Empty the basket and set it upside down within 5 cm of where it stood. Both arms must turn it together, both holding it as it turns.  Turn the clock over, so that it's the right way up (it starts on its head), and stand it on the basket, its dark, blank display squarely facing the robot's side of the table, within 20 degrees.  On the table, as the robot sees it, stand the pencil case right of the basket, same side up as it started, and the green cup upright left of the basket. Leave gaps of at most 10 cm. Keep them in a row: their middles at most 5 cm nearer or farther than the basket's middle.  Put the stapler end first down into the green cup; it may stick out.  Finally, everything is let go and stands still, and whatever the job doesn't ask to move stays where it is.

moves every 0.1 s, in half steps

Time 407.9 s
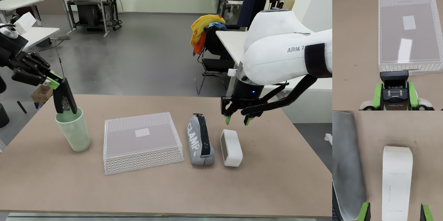C538 R564611368500600500600500493060e613508265 L424576369565574516523500403026e388514239

R500568502500500500518 L503572504
R500574502500500500509 L498576502
R502572502 L498576502
R500562502 L500576502
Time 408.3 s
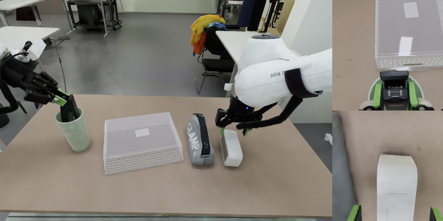C538 R564626368501600500600499493074e609508270 L424591369565574516523500403026e388513243

R500552502 L500576502
R500536502 L500566502
R500526500 L500558502
R500510500 L501540504
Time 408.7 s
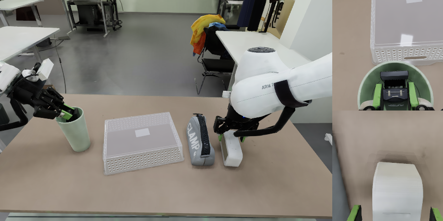C538 R564633368501600500600499493074e606508274 L424605369565574516523500403026e387512247

L500528502
L500514502
L500510502
L498506502
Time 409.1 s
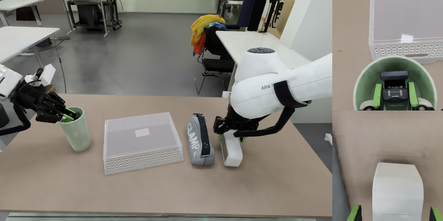C538 R564633368500600500600500493074e606508274 L424608369565574516524500403026e387511249

L500504502
hold
hold
R500500500500502500460 L500500502500500500514
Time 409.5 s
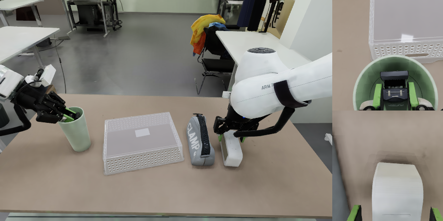C538 R564633368500600500600500493072e606508274 L424608369565574516524500403026e387511250

R500500500500502500460 L500500502500500500509
R500500500500500500460 L500500502500500500509
R500500500500500500460
R500500500500500500460
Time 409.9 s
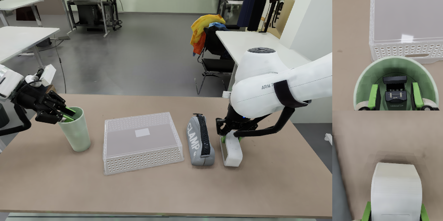C538 R564633368500600500600500493048e606508274 L424608369565574516524500403035e387511249

R500502500500500500460
R500468500500500500460 L494468499
R500434500500500500460 L489436498
R500386500 L495394493493498497500
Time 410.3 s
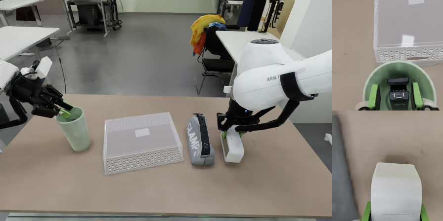C538 R564624368500600500600500493048e609508270 L423599370566573516524500403035e387512247

R504368497 L502378489488494492500
R500364500500500500490 L539408493477486482500
R498368500500500502490 L566446497465478473500
R477382508503500520490 L587480502462476470500
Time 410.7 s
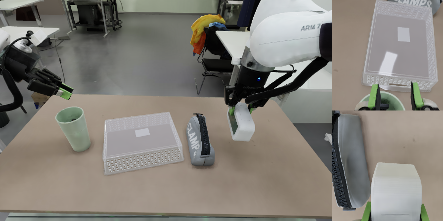C538 R563596368497600501600503493048e615508261 L432582369575565512534477409035e386513244

R457394511506500536490 L584480506464476469500
R444436516508498549490 L582474505466474469500
R438470516509496553490 L582478503464474469500
R434494519512496557490 L584482504464476469500
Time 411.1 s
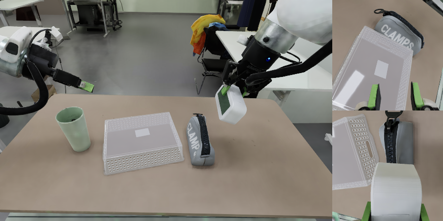C538 R551583372463593507593538496048e622510257 L450578370586549511540446426035e387512247

R437492521512498557490 L582480505466476469500
R434484517512498557490 L582478506464474469500
R434484519511498555490 L584478502464474469500
R434486519511498555490 L584478502466476469500
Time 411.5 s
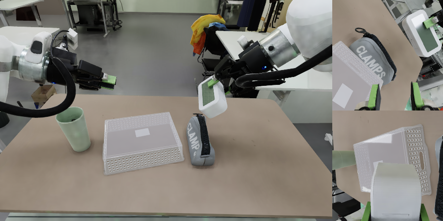C538 R538580375430570513571571501048e628511260 L467573371593532517536421451035e387511249

R434484519512498557490 L582480505464474469500
R437482521512498559490 L572482504469478473500
R437482521512498557490 L561484504474480478500
R437482523512498557490 L541488503483486483500
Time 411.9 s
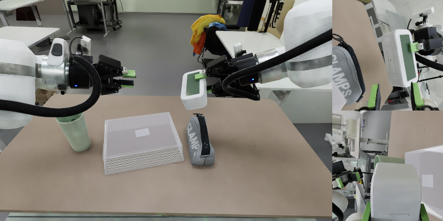C538 R525576379407535515536593509048e634513271 L481569372595519526525407475035e387511251

R437482523512500557490 L531494501488490488500
R440484526512500557490 L512498500495496495500
R439486524513500555490
R445486523512498549490
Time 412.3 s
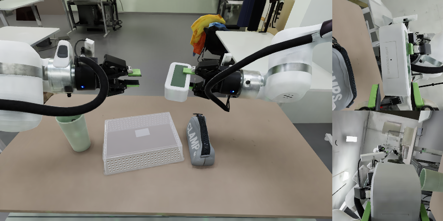C538 R513572382401494516497599517048e630514285 L484569372595516528522405479035e388511252

R451490520509500541490
R466494516507500527490
R478496512505500519490
R493498509502500510490
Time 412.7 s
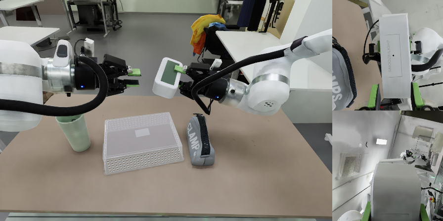C538 R506571384404475514478595521048e620514295 L484569372595516528523405478035e388511252

R501498506
hold
hold
hold
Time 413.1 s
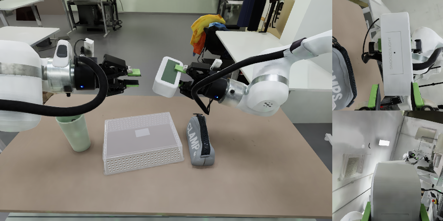C538 R506571385405474515477595521048e621515296 L484569372595516528523405479035e388511252

hold
hold
L513502504500500500539
L526504508500500500539
L541506515500500500537
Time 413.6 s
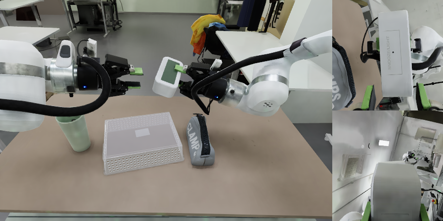C538 R506571385404474515478595521048e620515296 L487569372595516527523405479051e389510253

L548510520500498500528
L550510520500498500519
L550508520500498500511
L544506519
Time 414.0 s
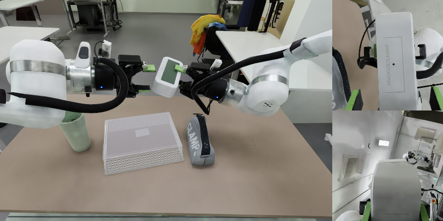C538 R506571385404474515478595521048e620515296 L496571375595516528523405479075e393509260

L538506518
L526506512
L520504509
L509502507
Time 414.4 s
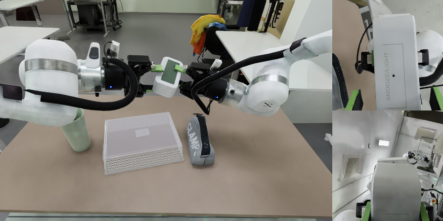C538 R506571385404474515478595521048e620515296 L501571377595516528523405479075e396509263

L505502505
L503500504
L503500504
L503500504
L503502504
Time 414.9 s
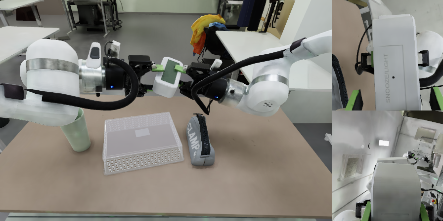C538 R506571385404474515478595521048e620515296 L501572377595516528523405479075e396509264

hold
hold
hold
hold
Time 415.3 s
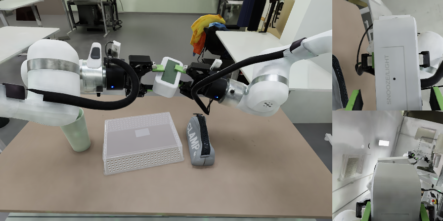C538 R506571385404474515478595521048e620515296 L502572377595516528523405479075e397509264

L500500500500500500460
L500500500500500500460
L500500500500500500460
L500500500500500500460
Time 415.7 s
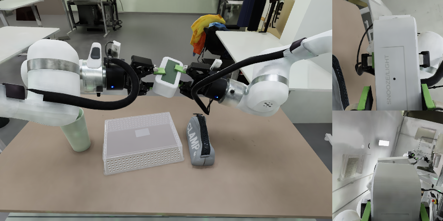C538 R506571385404474515478595521048e620515296 L502572377595516528523405479050e397509264

L500500500500500500460
L498502498500500500460
L498502498500500500460
R500498500500498502524 L498502498500500500460
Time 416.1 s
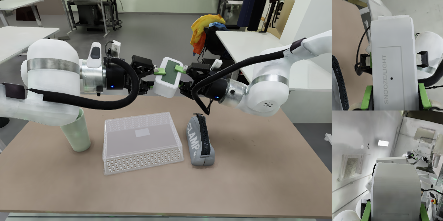C538 R506571385404475515478595521048e620515296 L502571377595516528523405479047e397509264

R500498500500498502524
R528506495500500502524
R558518492500500498517
R599532487500500498509 L500496502
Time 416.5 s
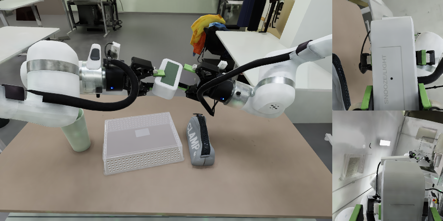C538 R514573384405474514477595521071e624515294 L501572377594517528523405479047e397509264

R614536481 L502494502
R602532481 L496504499507510507490
R586528483 L489514496515518516490
R557522488 L479524495523528527490
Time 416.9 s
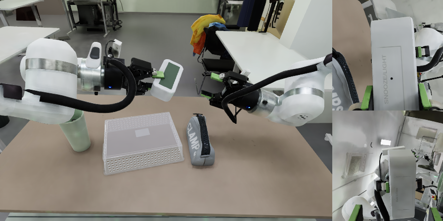C538 R534577381405473514477595521071e632516289 L500574376595522522528409469047e397509265

R539518491 L475530494530532532490
R517512495 L474532492530534534490
R506508499 L473532494530534532490
R500508500 L472532492528534534490
